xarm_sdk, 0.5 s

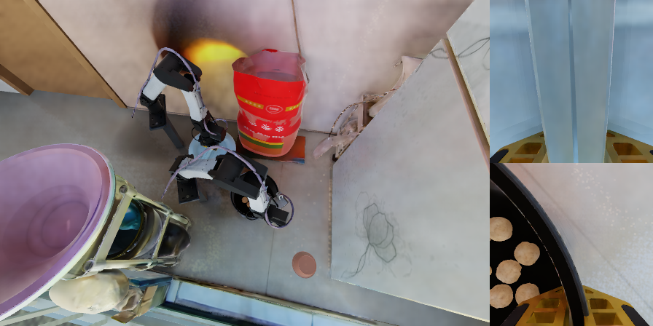R 265 -455 108, 30 5 -95, 15 -99 -1, 5. L 162 -4 134, -1 1 -100, 63 -78 -2, 26. Camera 103 -595 1050, 17 41 -90, 88 -47 -5
right.set_servo_cartesian([265.4, -454.7, 108.2, -179.6, -17.7, 8.7])
right.set_gripper_position(42)
left.set_servo_cartesian([161.5, -3.9, 133.7, -179.0, 0.1, 39.1])
left.set_gripper_position(239)

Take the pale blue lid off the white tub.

right.set_servo_cartesian([278.6, -462.7, 142.1, -181.7, -20.0, 8.2])
right.set_gripper_position(0)
left.set_servo_cartesian([161.6, -3.7, 154.8, -179.1, 0.0, 39.1])
left.set_gripper_position(0)
